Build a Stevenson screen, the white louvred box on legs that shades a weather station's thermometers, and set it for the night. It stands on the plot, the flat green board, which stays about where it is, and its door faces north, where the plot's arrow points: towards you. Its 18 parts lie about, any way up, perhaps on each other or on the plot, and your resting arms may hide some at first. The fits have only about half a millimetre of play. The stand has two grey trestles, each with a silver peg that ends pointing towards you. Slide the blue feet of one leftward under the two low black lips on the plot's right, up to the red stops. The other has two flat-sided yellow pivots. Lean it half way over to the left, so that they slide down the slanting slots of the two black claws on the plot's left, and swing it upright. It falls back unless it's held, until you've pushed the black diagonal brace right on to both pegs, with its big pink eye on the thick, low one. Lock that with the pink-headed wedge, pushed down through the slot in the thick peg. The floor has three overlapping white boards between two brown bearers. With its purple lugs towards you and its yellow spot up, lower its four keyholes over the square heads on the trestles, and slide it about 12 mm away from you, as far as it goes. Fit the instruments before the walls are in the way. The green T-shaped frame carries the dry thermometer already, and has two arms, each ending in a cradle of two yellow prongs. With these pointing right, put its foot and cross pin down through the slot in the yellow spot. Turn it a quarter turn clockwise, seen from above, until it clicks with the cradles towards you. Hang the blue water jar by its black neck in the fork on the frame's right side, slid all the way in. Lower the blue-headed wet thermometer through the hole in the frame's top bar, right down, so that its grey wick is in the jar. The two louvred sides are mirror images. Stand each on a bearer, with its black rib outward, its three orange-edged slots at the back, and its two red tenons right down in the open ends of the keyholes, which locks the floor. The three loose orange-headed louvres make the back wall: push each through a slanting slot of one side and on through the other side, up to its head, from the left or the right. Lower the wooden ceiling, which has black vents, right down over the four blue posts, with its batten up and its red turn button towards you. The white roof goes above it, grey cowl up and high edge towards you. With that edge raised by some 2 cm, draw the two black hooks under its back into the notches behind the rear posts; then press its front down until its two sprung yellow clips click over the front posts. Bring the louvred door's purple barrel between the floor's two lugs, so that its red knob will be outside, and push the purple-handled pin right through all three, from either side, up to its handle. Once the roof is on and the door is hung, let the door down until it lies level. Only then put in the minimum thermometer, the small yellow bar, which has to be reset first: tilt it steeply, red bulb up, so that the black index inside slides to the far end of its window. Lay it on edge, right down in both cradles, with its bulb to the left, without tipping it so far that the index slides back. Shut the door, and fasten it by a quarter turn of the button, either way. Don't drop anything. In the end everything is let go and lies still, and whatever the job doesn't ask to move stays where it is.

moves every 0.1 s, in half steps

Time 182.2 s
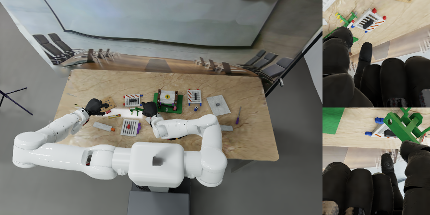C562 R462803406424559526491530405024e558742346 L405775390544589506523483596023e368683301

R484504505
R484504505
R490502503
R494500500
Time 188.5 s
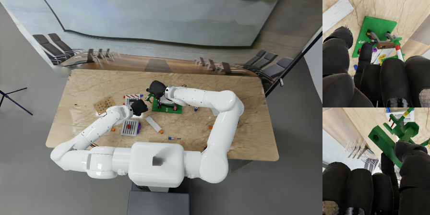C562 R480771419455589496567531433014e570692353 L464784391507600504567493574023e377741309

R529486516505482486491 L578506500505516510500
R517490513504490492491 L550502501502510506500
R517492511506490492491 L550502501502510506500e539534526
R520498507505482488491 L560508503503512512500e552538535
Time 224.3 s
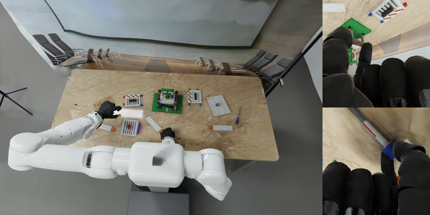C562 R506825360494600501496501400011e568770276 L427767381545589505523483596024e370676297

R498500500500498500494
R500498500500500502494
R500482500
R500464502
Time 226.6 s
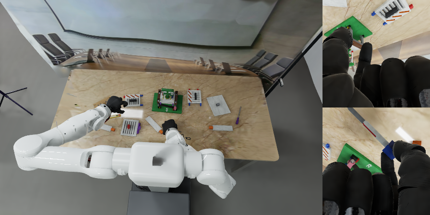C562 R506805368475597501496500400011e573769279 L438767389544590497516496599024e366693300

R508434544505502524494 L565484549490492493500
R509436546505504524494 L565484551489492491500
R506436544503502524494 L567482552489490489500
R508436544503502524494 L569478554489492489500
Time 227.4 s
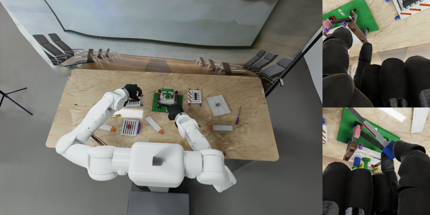C562 R508780384442582505493501400011e573769286 L461763407549586485503516599024e382740321

R509438548503502526494 L567488548488494495500
R509440546503504526494 L565490547486494495500
R509448546503504524494 L565490545486494497500
R507454548503502526494 L565490547486492497500
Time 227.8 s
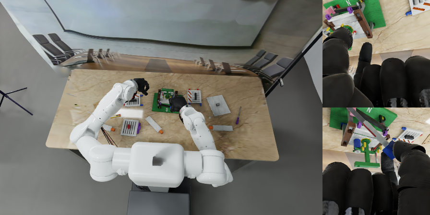C562 R509769393428569506492501400011e570770291 L473762417552583479498526597024e395742336

R509460548503502526494 L565490545486492497500
R508466542503504524494 L565492545486494497500
R506472538501504522494 L565492545486494497500
R504476536501502522494 L563492545486492499500
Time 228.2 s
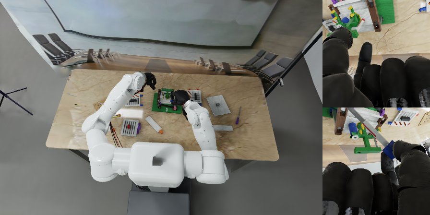C562 R510762401417556509490501400011e567771295 L484760426555579473493536593024e408739347

R506476540503502522494 L563492545486492499500
R506480540501502524494 L565492545484494497500
R506480540501502524494 L562492543484494497500
R507478550502502528494 L539494524492496498500
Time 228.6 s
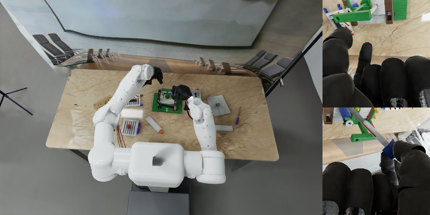C562 R511757409409540510490501401011e563771299 L495759434558575468489546588024e422734356

R507472558502502534494 L516498505
R507472562502504536494 L502504500
R507476556502504534494 L502504500
R504486536501502522494 L502504500
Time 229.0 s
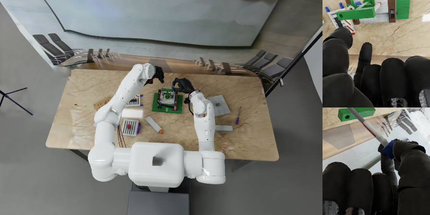C562 R512752420402517512488500401010e557771305 L496758435558575468489546588024e423733356

R504488530501502518494 L502504500
R502486530501500518494 L502504500
R502488528501500516494 L502504500
R501490522501502514494
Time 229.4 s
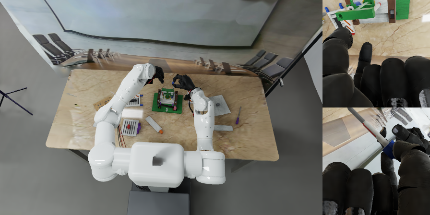C562 R513750425401506513487499401010e555771309 L496759435558575468489546588024e424733356

R501502514501502510494
R499510510500500506494
R498512508500500506494
R498510508500500506494
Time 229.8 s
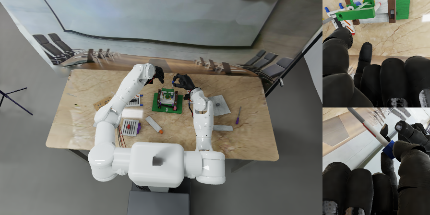C562 R513751427401501514486499401010e553771310 L496759435558575468489546588024e424733356

R498512508500500506494
R498510508
R498506504
hold
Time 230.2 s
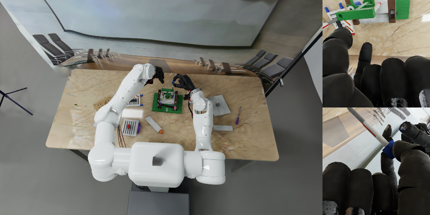C562 R513753429401499514486499401010e553771310 L497759435558575468489546588024e424733356

hold
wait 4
R498504502496496500495
R496508502494492498495
R498512502496494498495
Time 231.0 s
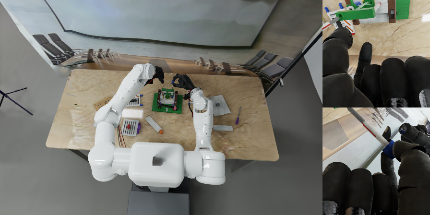C562 R512754429401499511489497401010e553770311 L497759435558575468489546588024e424733356

R500514500
R498518500
R498518500
R498514498
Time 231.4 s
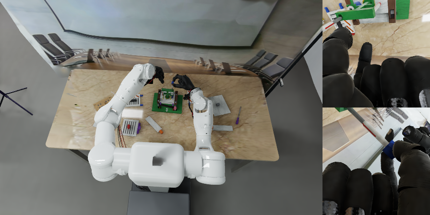C562 R512756429401498510490497401010e553770312 L497759435558575468489546588024e424733356

R500514498
R500518498
R498520498
R498522496
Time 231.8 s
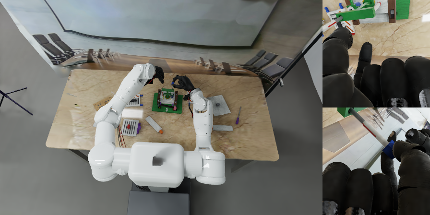C562 R512758429401498510490497401010e553770311 L497759435558575468489546588024e424733356

R498522496
R498520498
R498520498
R498520498
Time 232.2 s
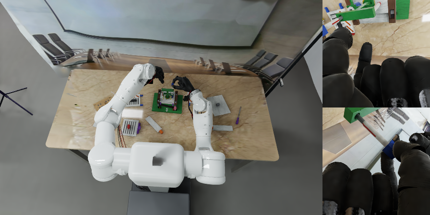C562 R512760429401498510490497401010e553770311 L497759435558575468489546588024e424733356

R498518496
R498516496
R498518498
R498520498
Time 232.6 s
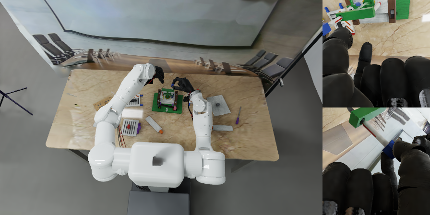C562 R512762429401499510490497401010e553771311 L497759435558575468489546588024e424733356

R498522496
R498520496
R498520498
R498520498
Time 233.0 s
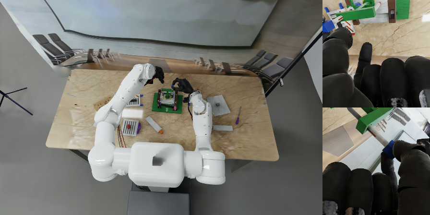C562 R512765429401499510490497401010e553771310 L497759435558575468489546588024e424733356

R498520498
R498520496
R498522496
R498522496
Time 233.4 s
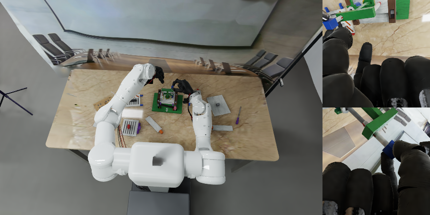C562 R512768429401499510490497401010e553771310 L497759435558575468489546588024e424733356

R498520498
R498520498
R496524496
R498518496
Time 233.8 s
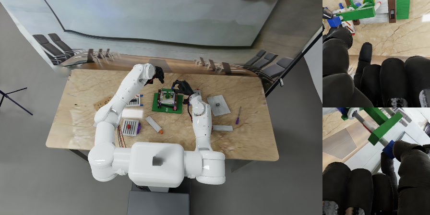C562 R512771429401499510490497401010e553771310 L497759435558575468489546588024e424733356

R498518496
R498518498
R496514498
R496508498
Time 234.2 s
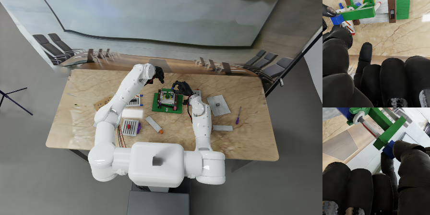C562 R512773429401499510490497401010e553771310 L497759435558575468489546588024e424733356

R498504496
R498504496
R498504498
R498506498
R498504498
R498504498
R498504498
R498504498
R498504498
R498504498
R498504498
R498502498
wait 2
R502504498500500500514
R502506498500500500505
R504508498500500500510
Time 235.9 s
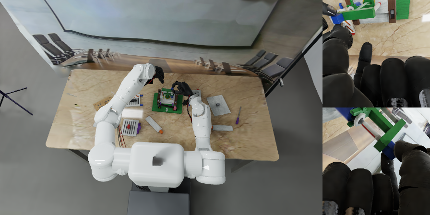C562 R512773429400499510490497401013e553771310 L497759435558575468489546588024e424733356

R506506498500500500507
R506504498
R504502500
hold
R504500500
R504500502
hold
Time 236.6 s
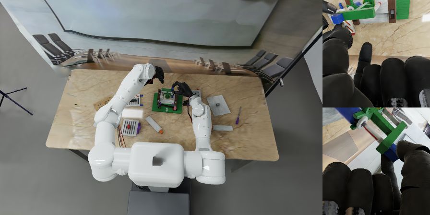C562 R512774429400499510491497401016e553771310 L497759435558575468489546588024e424733356

hold
R504498500
R504498500
R502498502
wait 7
R522490499 L480522499504502508500
R542480496 L458542500509506514500
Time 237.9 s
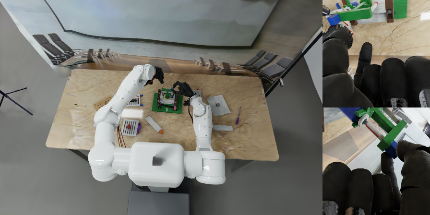C562 R515773429400498510490496401016e554771309 L495761435555577469489544589024e422734356

R550478495 L446554499509506516500
R547488485502504492500 L444554499511504515500
R547496475501506486500 L446554497511504515500
R546502469501506484500 L448552497509504516500
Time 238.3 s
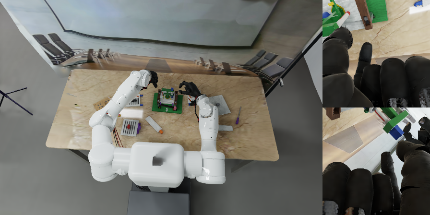C562 R525770426401504513487499401016e559771305 L484772435545585474488535593024e415738352

R548504465501508480500 L448552497509504516500
R552508459503510476500 L446552499511506517500
R552508455503508476500 L446554497511506517500
R546506461501506478505 L448554497509504516500
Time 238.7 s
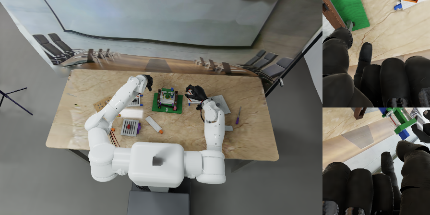C562 R535770418404520519481503402018e565771296 L474782435534592480488526596024e409741347

R542506466501504478505 L446554497509504516500
R538506466501504480500 L446552497509506516500
R540508464501504478500 L448552495509506516500
R544508464503502476500 L446554495511504515500
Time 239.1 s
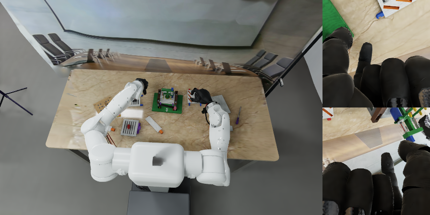C562 R543771412408532522480507402020e570770290 L465791435524596485489518598024e405743343

R544506464501502478500 L448554495509504516500
R544506464501500478500 L446554495509506516500
R544508464501500476500 L446554497511506517500
R544508466501500476500 L442556495509504518500
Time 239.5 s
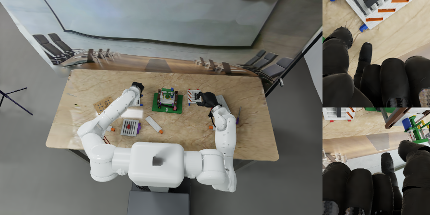C562 R553772405415548523481513403020e576767282 L454802435512599494492507599024e400745338

R540506466501498476500 L446556495507504516500
R540506466501496476500 L442556497509504516500
R540506466501496478500 L444556497509504516500
R548508461499496474500 L464536494503500510500
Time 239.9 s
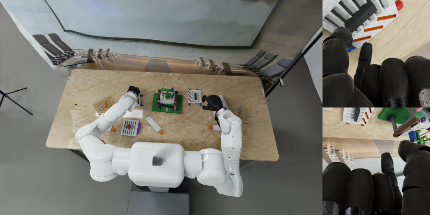C562 R561772398424561521486517402020e581764276 L444813435501600500495500600024e398746335

R556508457500494470500 L486512495
R537506472499496480500 L496498500
R535506472499496480505 L496498502
R546506461498492472505 L496498502
